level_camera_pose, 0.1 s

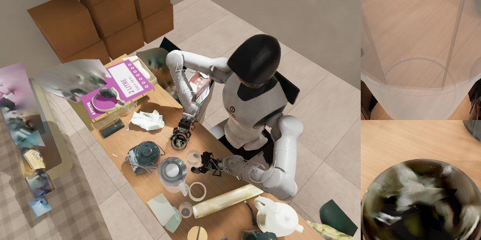R -13 1193 531, -34 23 -91, -94 0 34, 95. L 74 1199 405, -96 25 16, 18 7 98, 82. Camera 1230, 0 86 50, 100 0 0
R497798383466523409406500534095 L519800351404525516518507598082

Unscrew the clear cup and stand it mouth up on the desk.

R497799383466522409406500534055 L518801351404525515518507598042
